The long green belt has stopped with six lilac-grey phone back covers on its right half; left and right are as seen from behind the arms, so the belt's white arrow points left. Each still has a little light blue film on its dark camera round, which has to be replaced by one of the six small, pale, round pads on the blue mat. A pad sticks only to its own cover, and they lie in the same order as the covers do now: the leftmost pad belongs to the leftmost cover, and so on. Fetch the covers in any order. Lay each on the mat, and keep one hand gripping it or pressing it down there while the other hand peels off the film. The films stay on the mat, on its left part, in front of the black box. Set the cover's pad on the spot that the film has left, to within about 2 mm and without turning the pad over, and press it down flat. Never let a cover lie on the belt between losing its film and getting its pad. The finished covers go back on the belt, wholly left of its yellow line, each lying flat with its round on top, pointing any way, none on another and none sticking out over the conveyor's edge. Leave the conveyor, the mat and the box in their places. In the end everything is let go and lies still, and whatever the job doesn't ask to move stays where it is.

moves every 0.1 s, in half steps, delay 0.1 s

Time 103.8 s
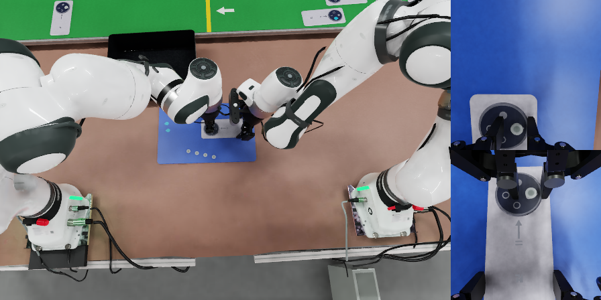C571 R514753357466594499496500600074e595601339 L489749359501600500497500600028e420602306

L504478501
L502480501
L502480501
L502480501
L502482501
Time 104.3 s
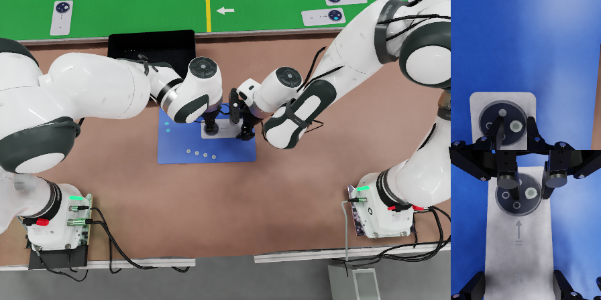C571 R514753357466594499496500600074e595601339 L489748359501600500497500600028e419602305

L501484498
L500492500
hold
hold
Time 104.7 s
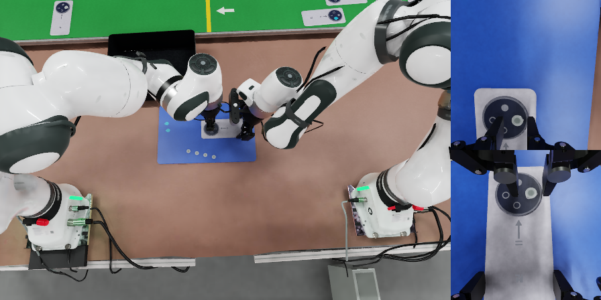C571 R514753357466594499496500600074e595601339 L490746359501600499497501600028e418601305

L499504502
L499504504
L499504504
L499504502
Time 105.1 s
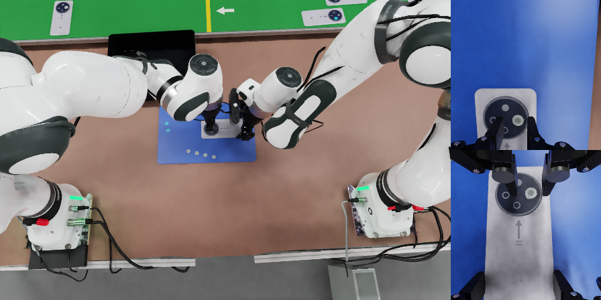C571 R514753357466594499496500600074e595601339 L489745359501600500498500600028e418601305

L499504502
L500504500
L500504500
L500504500
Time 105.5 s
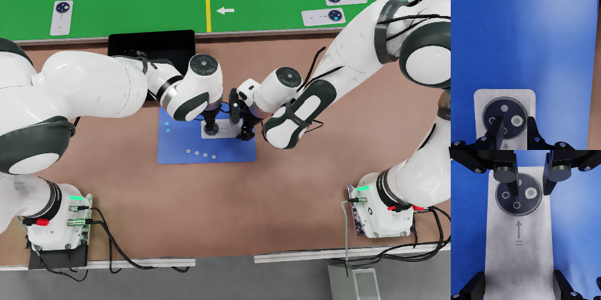C571 R514753357466594499496500600074e595601339 L489745359500600500498500600028e418601305

L502506501499500502473
L502508501499500502473
L502510501500500500474
L505512504500500500491
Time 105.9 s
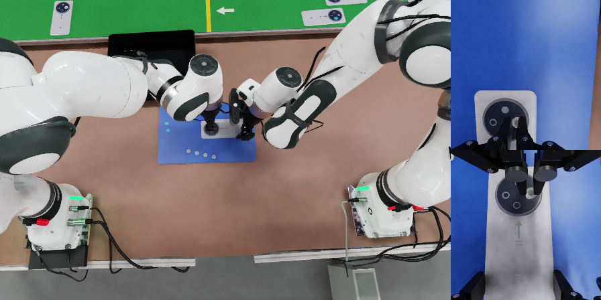C571 R514753357466594499496500600074e595601339 L489746359500600500497500600005e418601305

L505512504
L507514504
L509514505
L512514503
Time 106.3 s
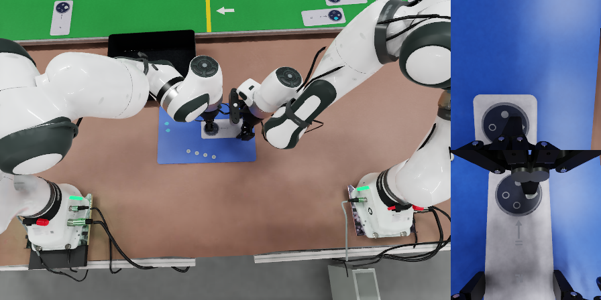C571 R514753357466594499496500600074e595601339 L488748359499600500497500600001e419601305

L512512503
L512512503
L512510503
L512510501
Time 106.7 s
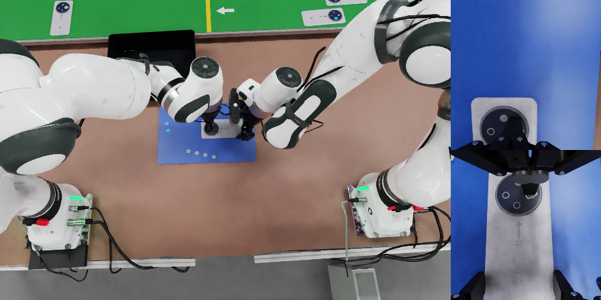C571 R514753357466594499496500600074e595601339 L488749359498600500497500600001e420602305

L514508502
L512508501
L512508501
L512510501
L512508501
L512508501
L512502503
L513496504
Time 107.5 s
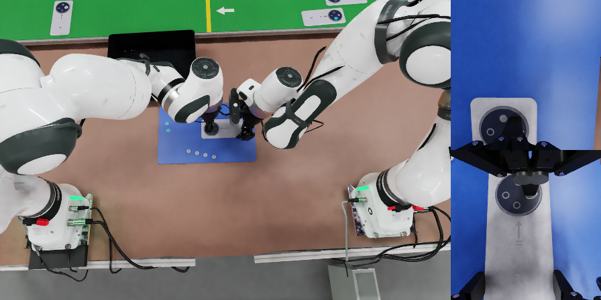C571 R514753357466594499496500600074e595601339 L488749359498600500498500600001e420602305

L512488503
L512482503
L512478503499498496530
L506474500499498498530
L502476499499498498540
L499476498498498499540
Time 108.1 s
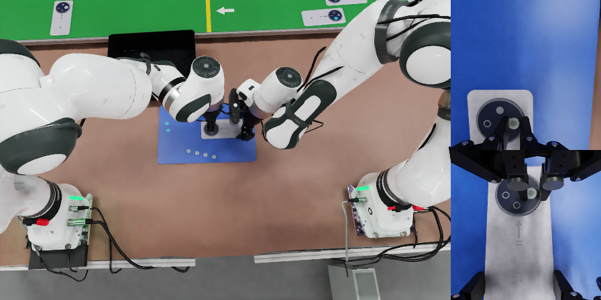C571 R513753357466594499496500600074e595601339 L490748360500600501498499600023e420602305

L495478496498498499540
L495478495498500499540
L493480494498500499534
L493480494498500499520
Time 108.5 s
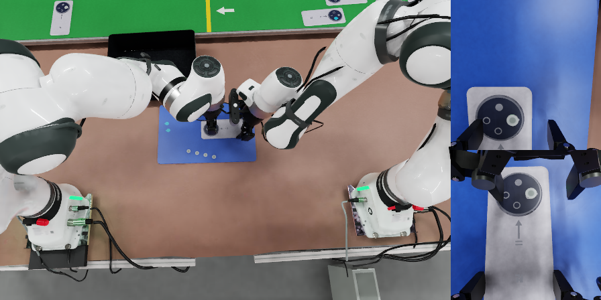C571 R513753357466594499496500600074e595601339 L490748360500600501497499600076e420602305

L493480494498500499508
L493480494
L491480493
L490484493
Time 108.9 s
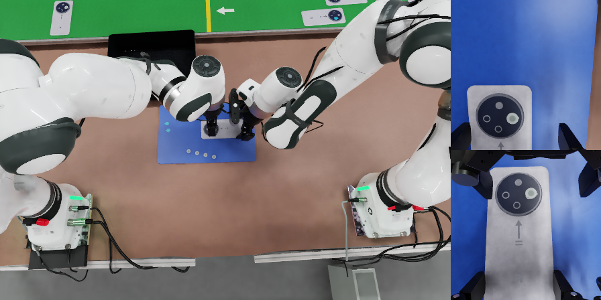C571 R513753357466594499496500600074e595601339 L491746360501600501497499600090e420602305

L487490494
L487496494
L490500497
L494502498
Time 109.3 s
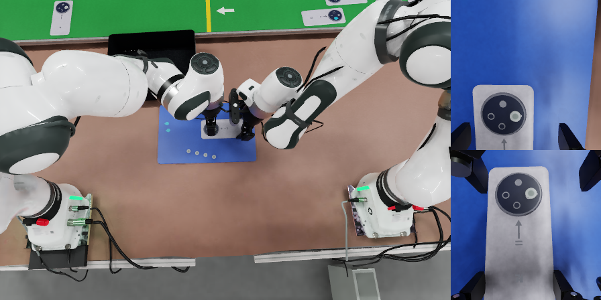C571 R513753357466594499496500600074e595601339 L490745359501600500497500600090e418601305

hold
hold
hold
hold
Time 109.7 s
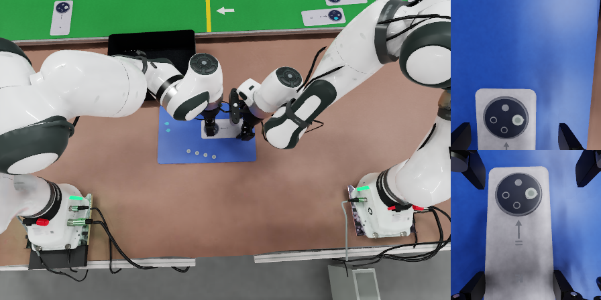C571 R514753357466594499496500600074e595601339 L489745359500600500497500600090e418600305

hold
hold
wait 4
R500500500500498500517
R500500500500498500517
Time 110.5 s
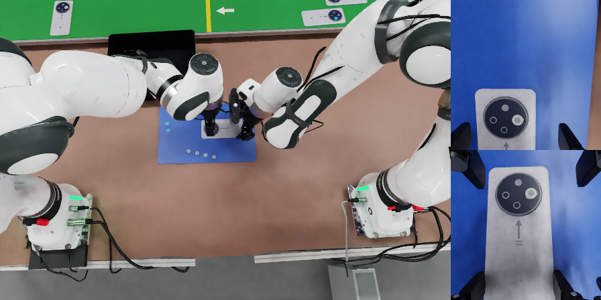C571 R514753357466594499496500600074e595601339 L489745359500600500497500600090e418600305

R500498500500498500517
R500498500500500500507
R504484501
R506470500
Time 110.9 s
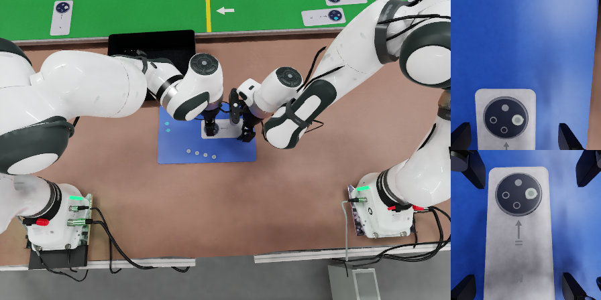C571 R514753357466594499496500600090e596601339 L489745359500600500497500600090e418600305

R515442504500502500500
R527420506498506499500
R532426505501506498500
R547430517501518496500
